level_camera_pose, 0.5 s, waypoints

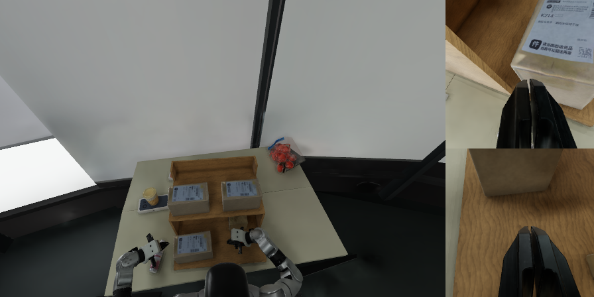R 15 961 307, -82 57 2, 0 -3 100, 0. L -259 882 276, 67 52 54, 46 28 -84, 0. Camera 1043, -1 71 70, 100 1 0
R504740327418557502500497600000 L435721319567552554546528416000

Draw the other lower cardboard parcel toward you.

R523738337432546557511429570000 L480717332571539559557518420000
